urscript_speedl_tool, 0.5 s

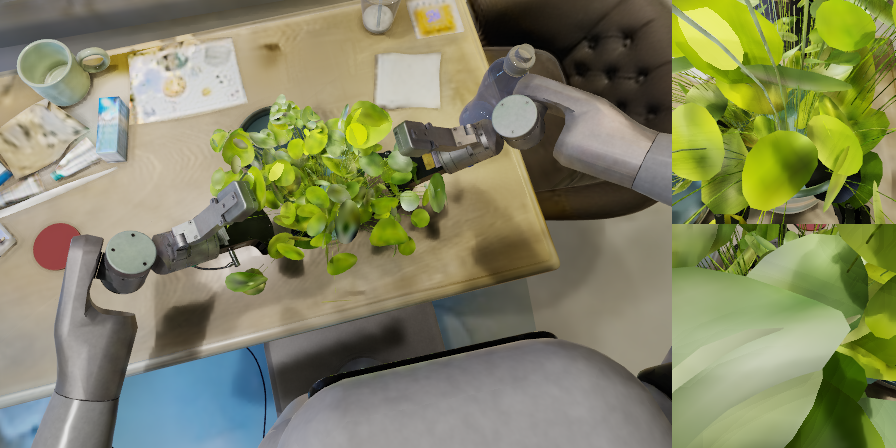R 54 763 246, -82 53 -22, -26 1 97, 70. L -81 758 195, 76 53 38, 45 0 -89, 70. Camera 871, 0 97 24, 100 0 0

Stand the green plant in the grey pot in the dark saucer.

speedl(in_tool([0.048, 0.061, -0.003, 0.01, 0.00, -0.01]), a=5) # right
rq_move(0) # right
speedl(in_tool([0.032, -0.064, -0.030, -0.01, -0.01, 0.02]), a=5) # left
rq_move(0) # left
